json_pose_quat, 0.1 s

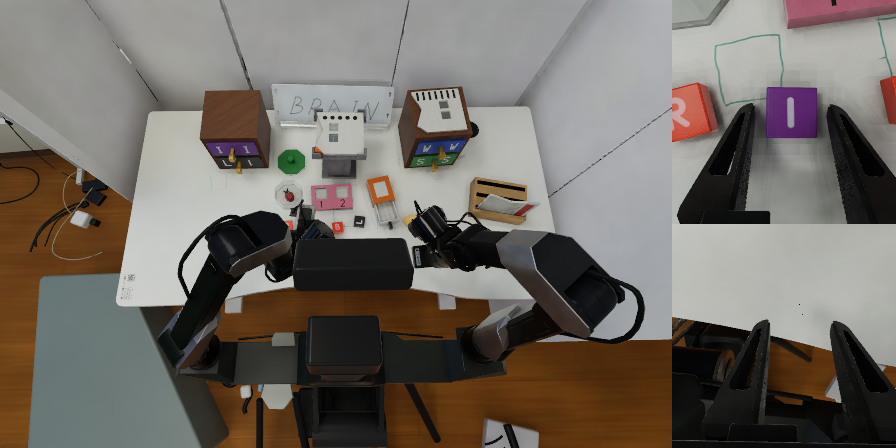R 192 -218 107, 19 2 -98, 7 -100 -1, 42. L 294 77 14, 64 -9 -76, -13 -99 0, 50. Camera -10 8 983, 32 0 -95, -2 -100 0
{"right": {"position": [0.192, -0.218, 0.107], "rotation": [0.008, -0.995, -0.035, -0.097], "gripper": 0.042}, "left": {"position": [0.294, 0.077, 0.014], "rotation": [0.025, 0.936, -0.062, 0.344], "gripper": 0.050}}

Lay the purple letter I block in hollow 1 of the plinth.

{"left": {"position": [0.295, 0.077, 0.013], "rotation": [0.025, 0.936, -0.062, 0.345], "gripper": 0.009}}
